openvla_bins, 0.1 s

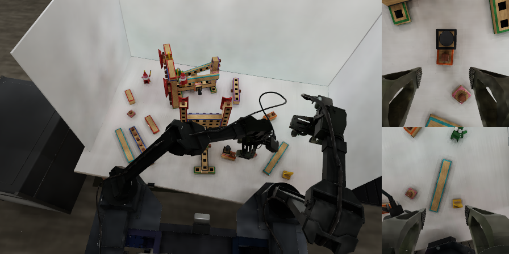R 411 39 838, 7 33 94, 92 35 -19, 55. L 205 93 977, -24 44 87, 24 -84 49, 62. Camera 996, 1 -50 -87

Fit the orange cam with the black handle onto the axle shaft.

128 128 128 128 128 128 209 129 130 129 127 129 131 233
